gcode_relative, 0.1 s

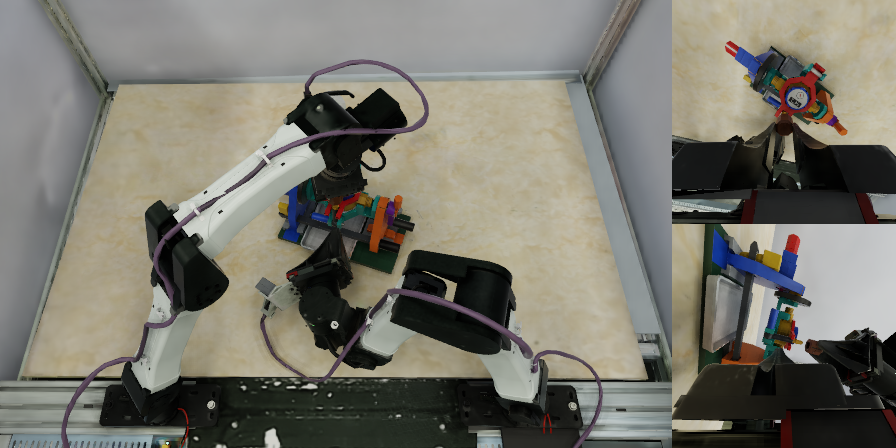R 274 7 117, 98 19 -11, 5 30 95, 0. L 319 1 199, 47 14 -87, 26 -96 -1, 26. Camera -167 -35 953, 49 4 -87, 1 -100 -4

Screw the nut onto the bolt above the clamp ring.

T1 G91 G1 X3.1 Y0.7 Z-0.8 A-0.2 B0.1 C0.0 S0.0
T2 G91 G1 X-0.8 Y0.9 Z-2.0 A-0.1 B-0.3 C2.3 S0.0
